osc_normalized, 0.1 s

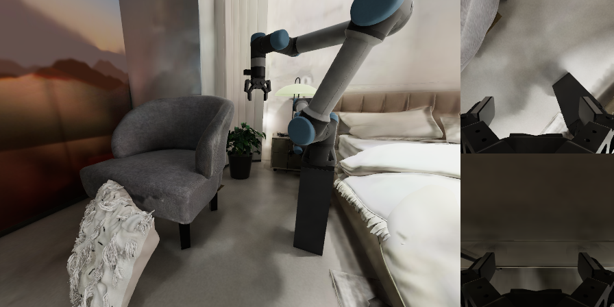R 251 -809 143, 9 -56 -82, -99 -17 0, 85. L 322 249 699, -3 -1 -100, -65 -76 2, 85. Camera -26 1219 664, 45 -86 -24, -88 -47 0

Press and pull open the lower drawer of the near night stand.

[0.002, -0.007, -0.001, 0.000, 0.000, 0.000, -1.00, 0.000, 0.000, 0.000, 0.000, 0.000, 0.000, -1.00]
